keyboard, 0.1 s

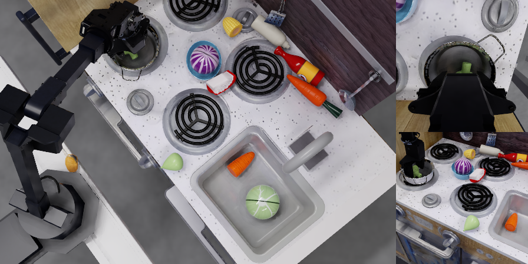R -135 985 361, -6 100 6, -75 -1 -66, 46. Camera 1027, 0 98 18, 100 0 0

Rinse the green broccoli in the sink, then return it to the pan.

-
